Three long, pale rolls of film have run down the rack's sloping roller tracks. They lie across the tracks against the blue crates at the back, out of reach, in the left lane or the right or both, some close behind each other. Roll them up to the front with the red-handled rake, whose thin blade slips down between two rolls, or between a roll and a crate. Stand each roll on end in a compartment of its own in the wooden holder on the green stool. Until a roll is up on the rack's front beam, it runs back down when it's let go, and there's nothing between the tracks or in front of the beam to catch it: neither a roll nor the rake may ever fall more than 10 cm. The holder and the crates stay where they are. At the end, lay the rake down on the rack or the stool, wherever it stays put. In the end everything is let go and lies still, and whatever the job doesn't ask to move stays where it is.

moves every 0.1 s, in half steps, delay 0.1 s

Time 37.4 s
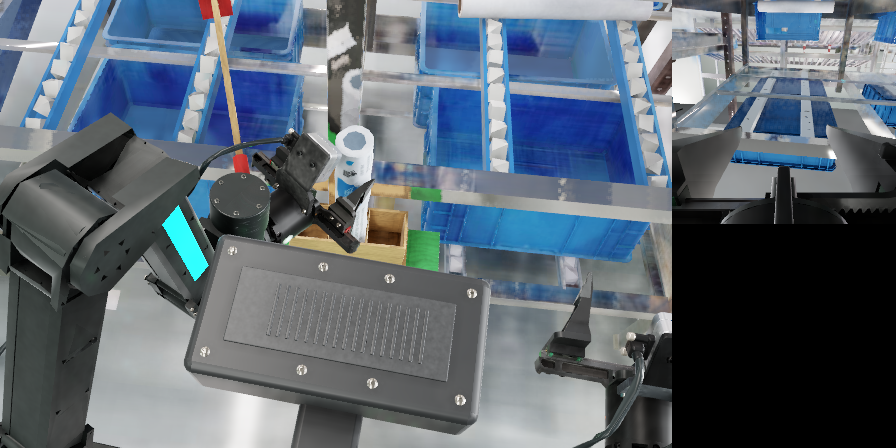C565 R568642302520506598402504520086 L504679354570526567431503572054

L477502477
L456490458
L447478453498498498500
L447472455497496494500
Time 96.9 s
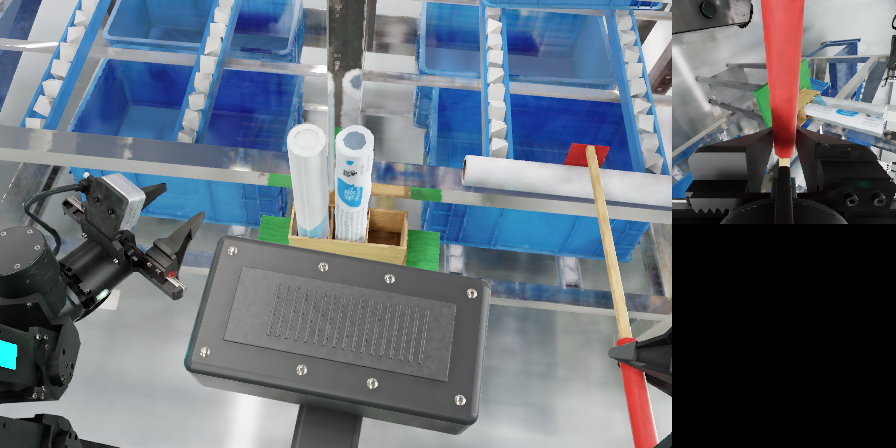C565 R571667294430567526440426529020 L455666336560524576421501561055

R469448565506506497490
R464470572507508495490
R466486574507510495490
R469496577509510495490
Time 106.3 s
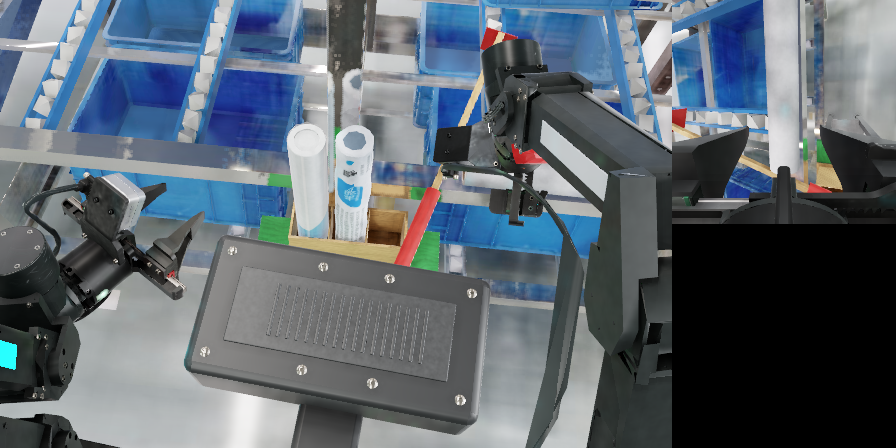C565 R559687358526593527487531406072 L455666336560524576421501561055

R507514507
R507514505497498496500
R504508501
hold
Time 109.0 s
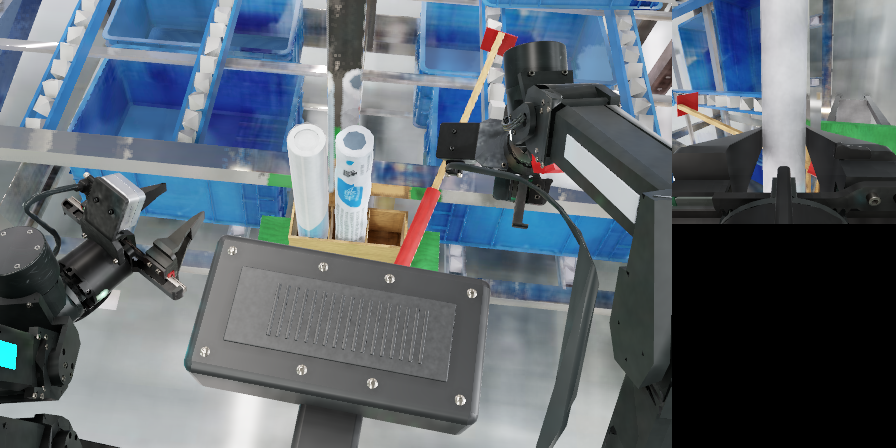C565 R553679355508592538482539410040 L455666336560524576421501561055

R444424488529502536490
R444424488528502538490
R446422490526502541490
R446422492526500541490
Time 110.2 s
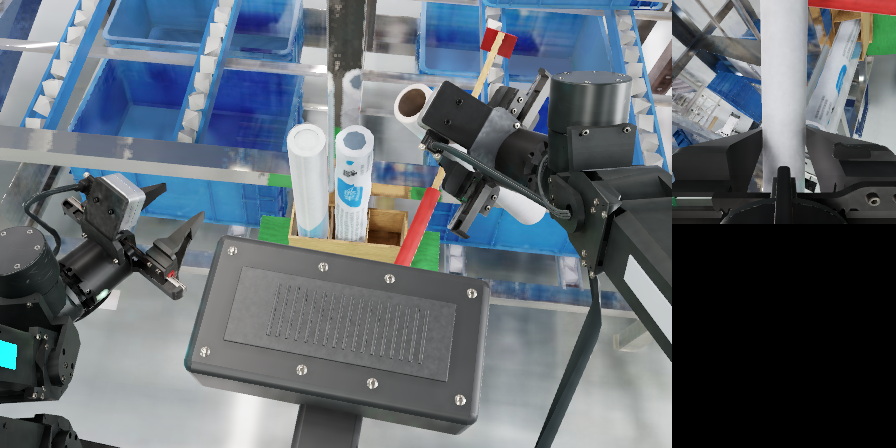C565 R525645346446556563446535423039 L455666336560524576421501561055

R462428503513498547490
R464430505511498549490
R467444509507496549490
R469452512505494548490
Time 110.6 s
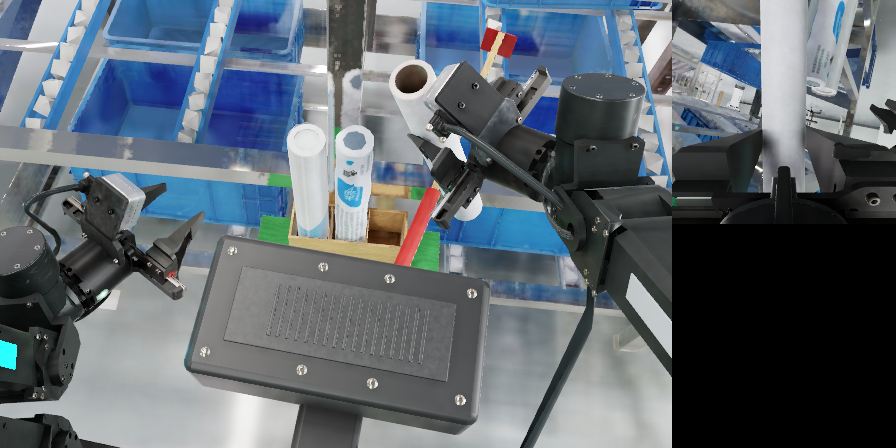C565 R519638346432537563439519423039 L455666336560524576421501561055

R477482525498494543490
R482508533492496540490
R490534528494498527490
R495536519500498514490
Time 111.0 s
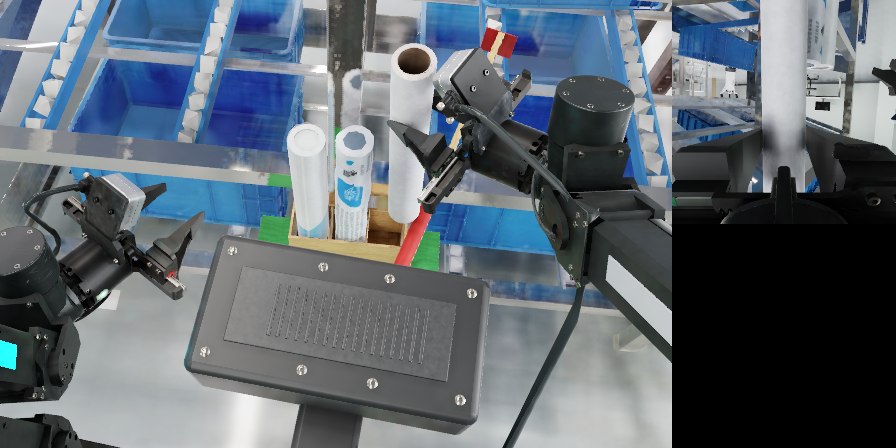C565 R516645350425528560438500422039 L455666336560524576421501561055

R498532514505498507490
R498518512507498505490
R497510508508500503490
R497506505508498503490
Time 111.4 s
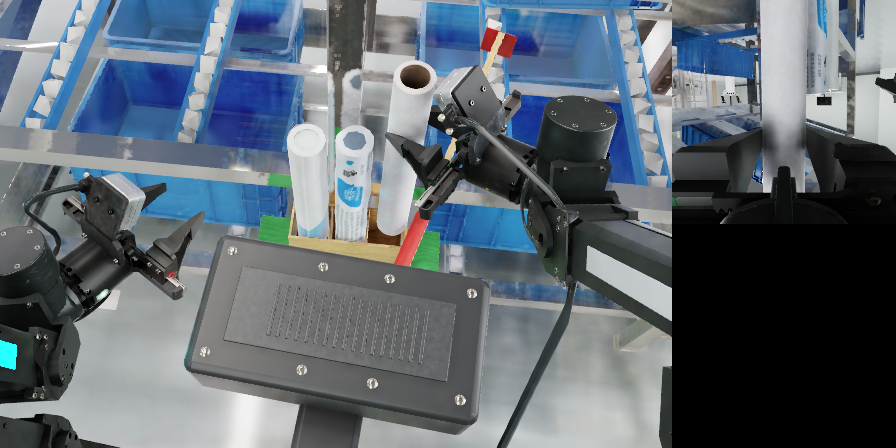C565 R516652352424527560438497422039 L455666336560524576421501561055

R499506504508498503490
R499504504508498501490
R499500504508500501490
R499498504508500501490
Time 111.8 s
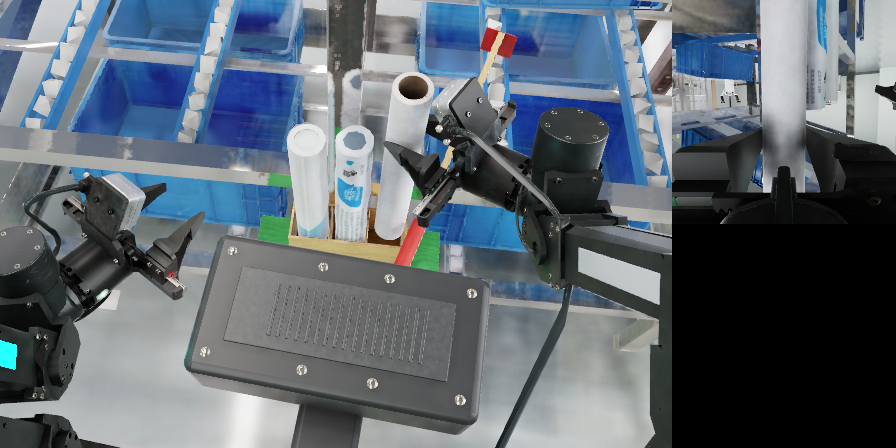C565 R516656352424527559438497422039 L455666336560524576421501561055

R499498504508500501490
R499498504506500501490
R499496504506500501490
R499490504506500501490
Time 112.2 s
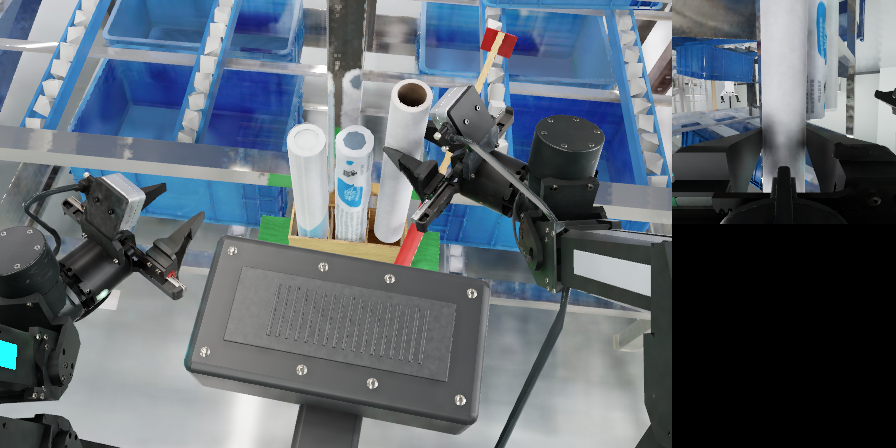C565 R516658351424527559438497422039 L455666336560524576421501561055

R499486506508500501490
R499484506508500501490
R499486504506500501490
R499486504506500501490
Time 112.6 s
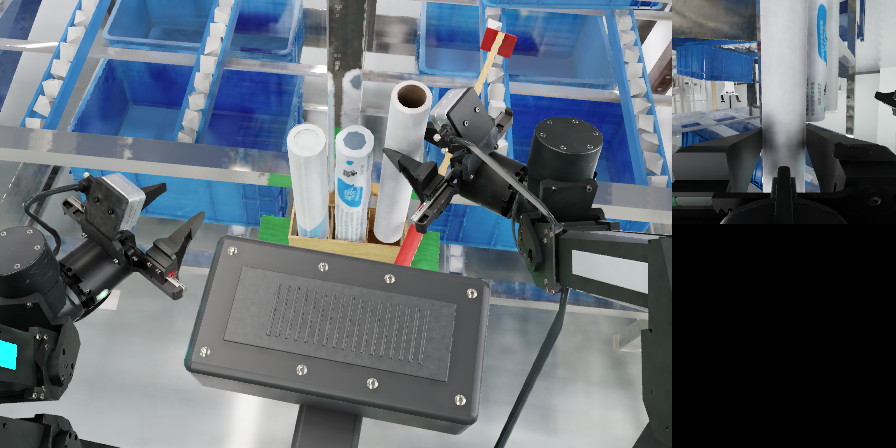C565 R516658352424526559438498422039 L455666336560524576421501561055

R499486504506500501490
R499488504
R498492502
R500494500
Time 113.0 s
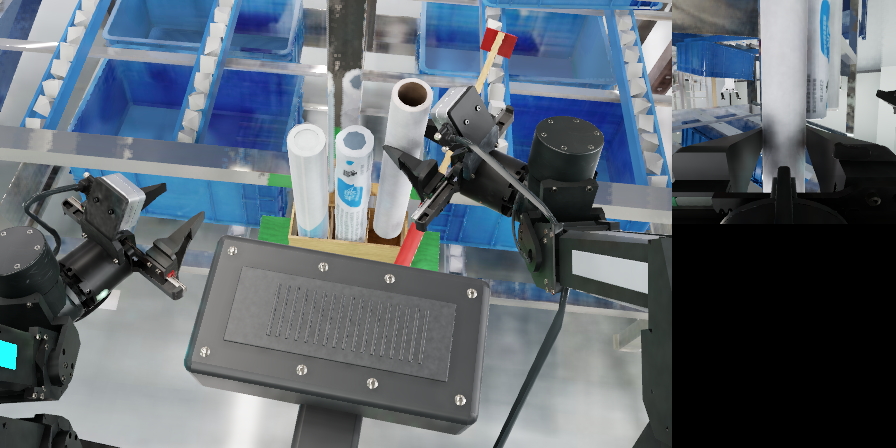C565 R516657352424525560438499422039 L455666336560524576421501561055

R500494500
R500496500
R500496500
R500496500
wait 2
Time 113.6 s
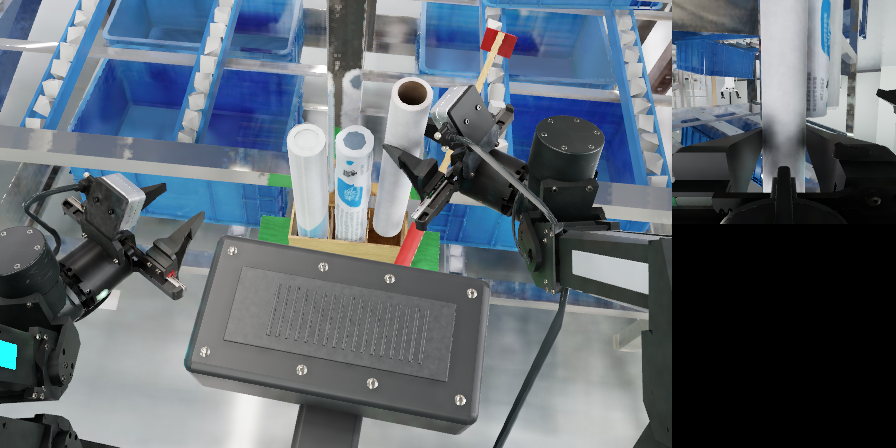C565 R516657352424525560438499422039 L455666336560524576421501561055

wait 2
R498510500
R496520501500500498490
R496528501
R498532500
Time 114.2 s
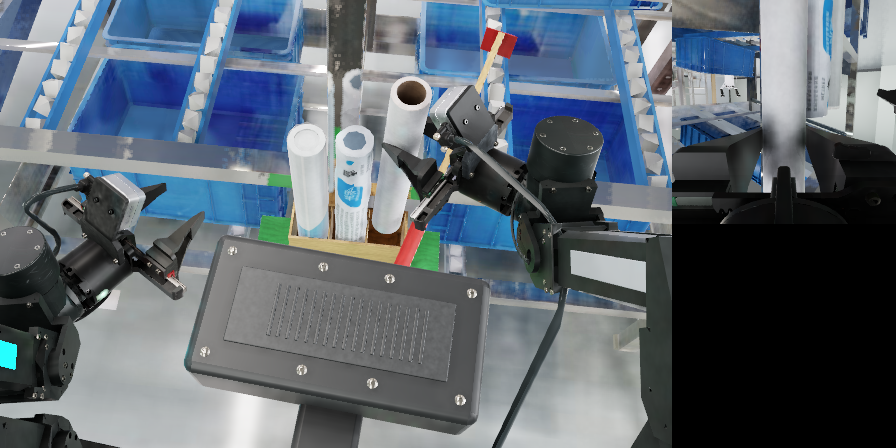C565 R515658352424524560438500421039 L455666336560524576421501561055

R502530500
R502526500
R502526500
R502526502
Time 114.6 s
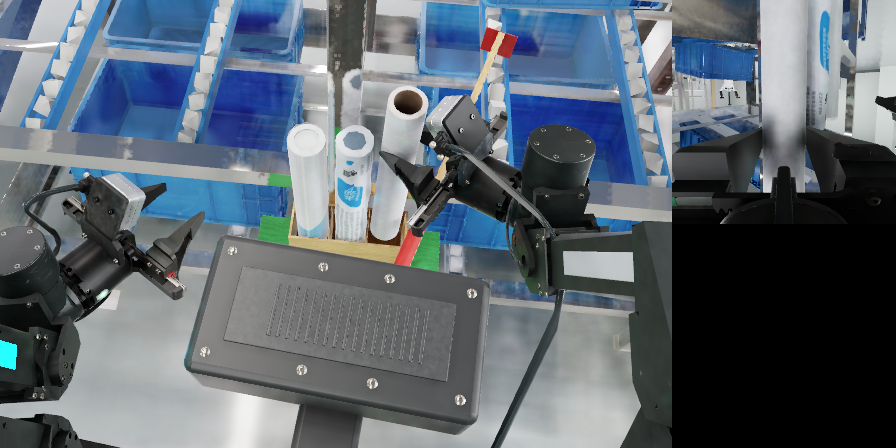C565 R515661352424524560438500421039 L455666336560524576421501561055

R502522502
R502516500
R502512500
R502512500
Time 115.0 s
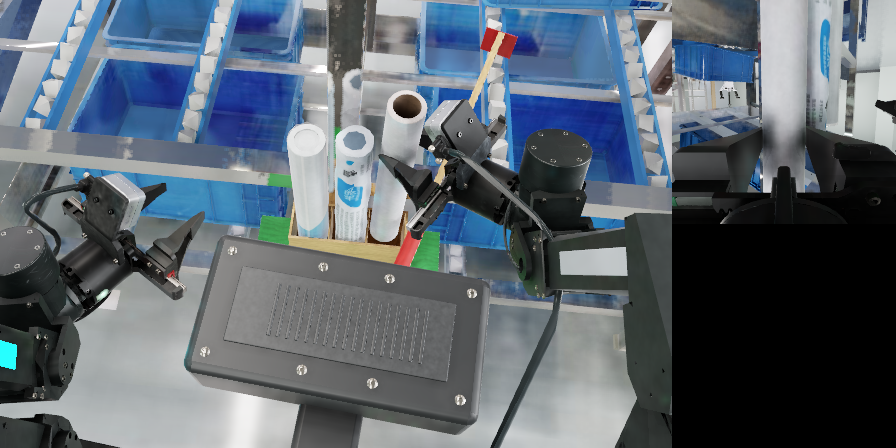C565 R515663352424524560438500421039 L455666336560524576421501561055

R502512500
R502512500
R502510500
R502506500
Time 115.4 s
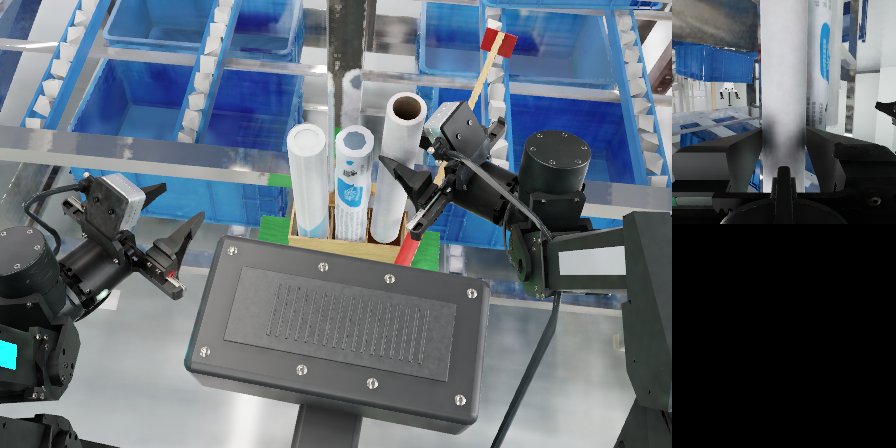C565 R515664352424525560438500422039 L455666336560524576421501561055

hold
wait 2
R500520500
R500538500
R502550500
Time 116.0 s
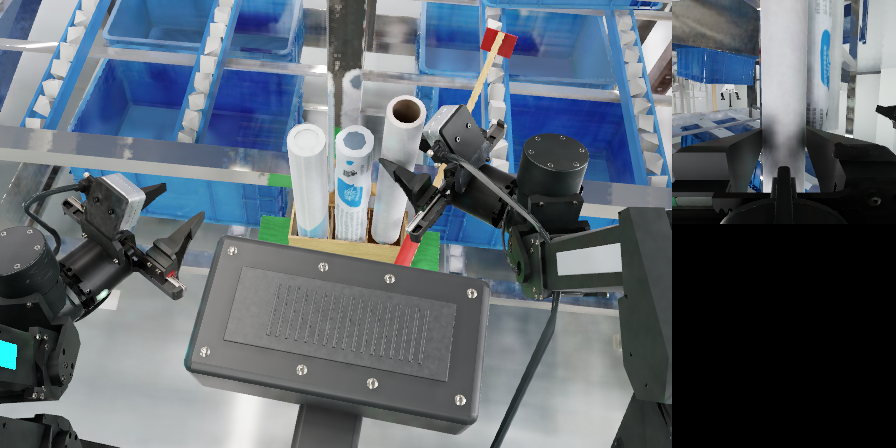C565 R515668352424526560438499422039 L455666336560524576421501561055

R502548500
R502538502
R500530500
R500514502502498500514
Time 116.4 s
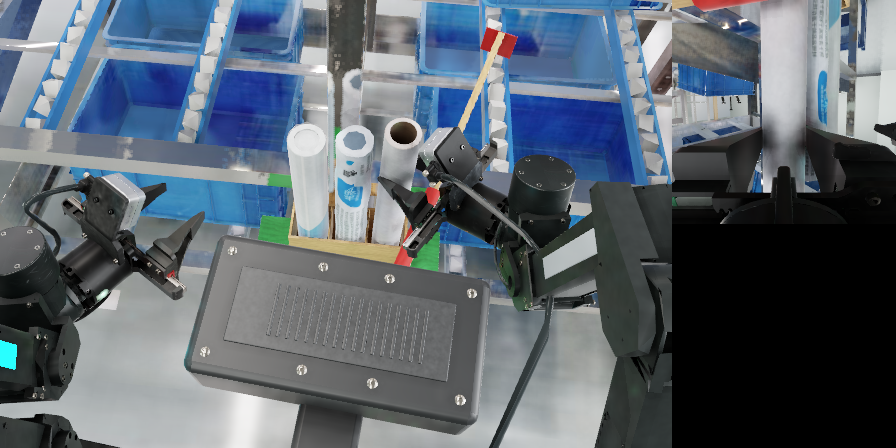C565 R516677352424526560438499422039 L455666336560524576421501561055

R500504502502500500513
R500504502500500498511
R502506500
R502508498
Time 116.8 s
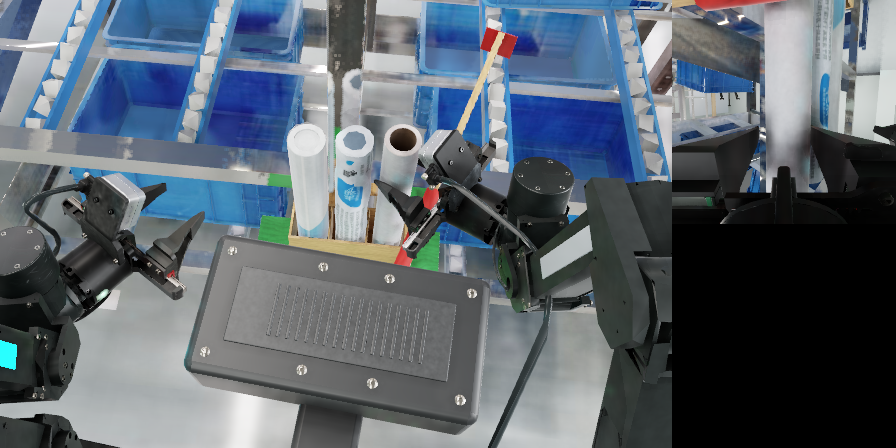C565 R515676352424524560438502421050 L455666336560524576421501561055

R501508496
R502506498
R523498480
R545488463
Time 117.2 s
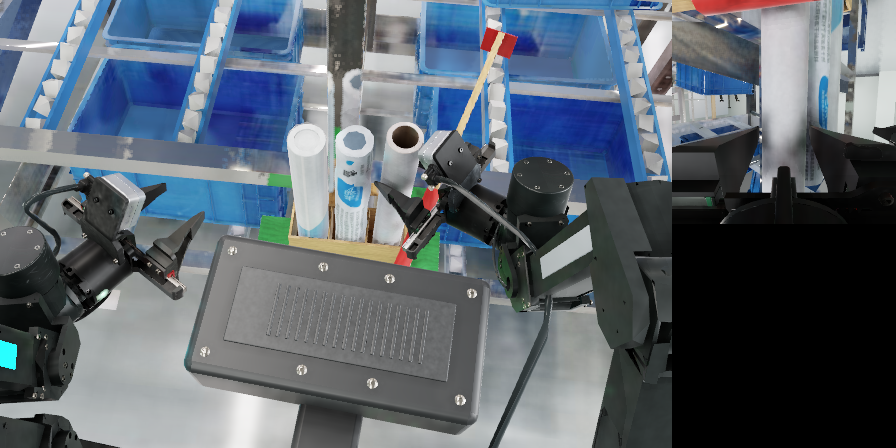C565 R518677350424526560438500422050 L455666336560524576421501561055

R558478455500502502500
R556474454502502502500
R554476452502504500500
R551474450502512500500
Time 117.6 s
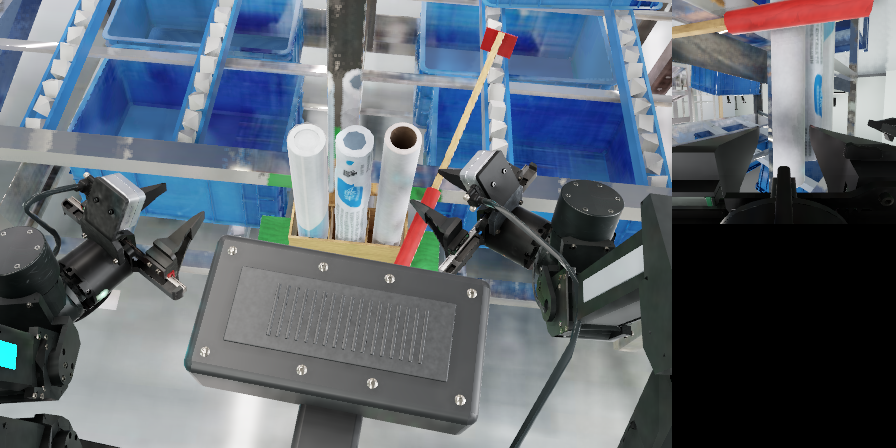C565 R529674343427526563435499424050 L455666336560524576421501561055

R554476452500520502500
R549476461502522502500
R546478467504528501500
R540480472504528501500
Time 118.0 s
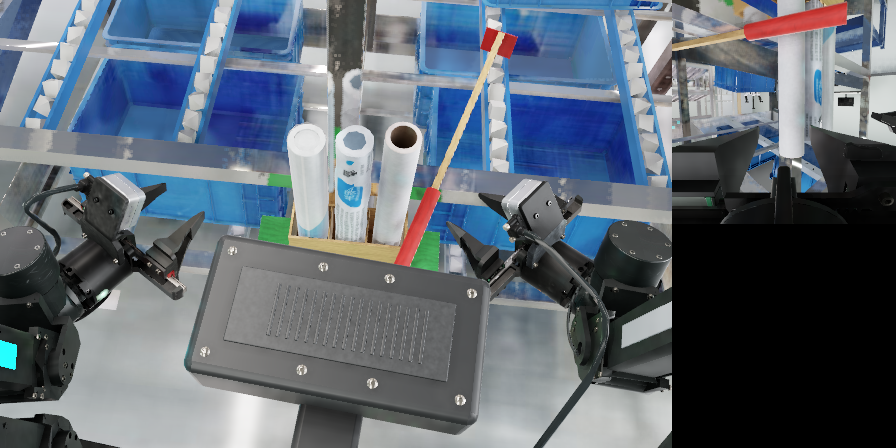C565 R538671334436526573425499434050 L455666336560524576421501561055

R535480479502526502500
R525482488502518502500
R521486489502516502500
R518490487502516502500
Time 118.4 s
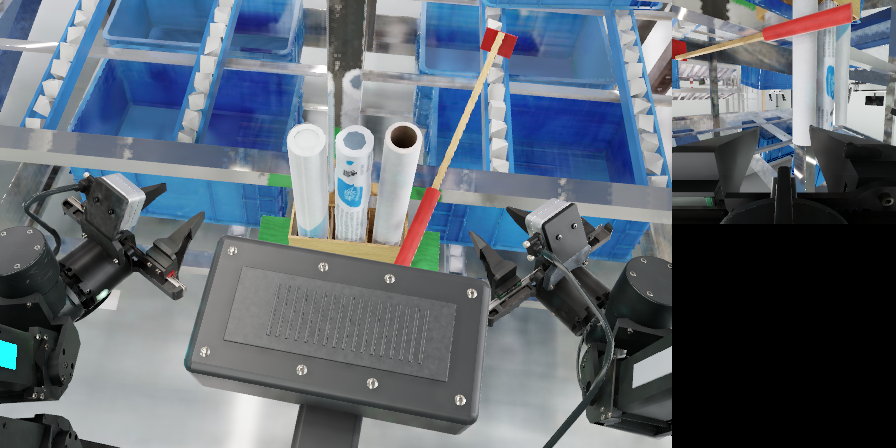C565 R543669329447526581416499446050 L455666336560524576421501561055

R517488490504514499500
R515486494504512499500
R515488494504512501500
R515490492502512502500
